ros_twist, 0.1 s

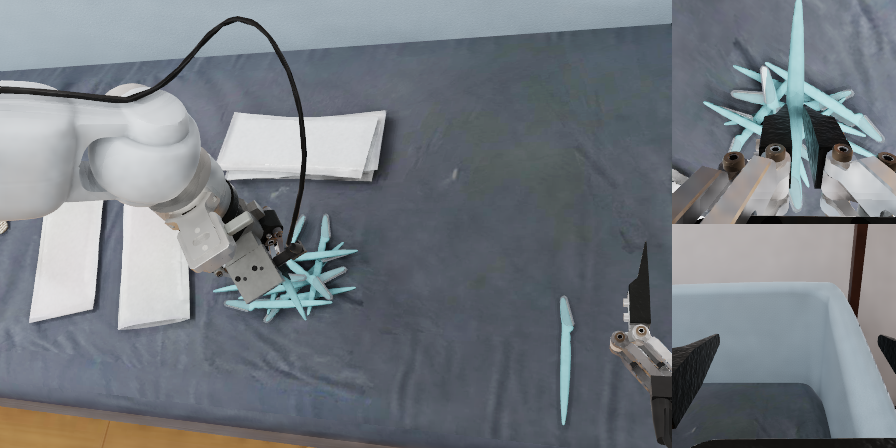R 373 -273 373, 100 3 3, 3 -100 -3, 97. L 442 163 105, 0 -6 -100, -59 80 -5, 10. Camera 149 -199 858, 41 34 -84, 16 -94 -30

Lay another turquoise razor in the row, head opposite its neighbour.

right_twist: {linear: {x: 0.000, y: 0.000, z: 0.000}, angular: {x: 0.00, y: 0.00, z: 0.00}}
right_gripper: {position: 0.097}
left_twist: {linear: {x: -0.007, y: -0.035, z: 0.016}, angular: {x: -0.08, y: 0.08, z: 1.10}}
left_gripper: {position: 0.000}
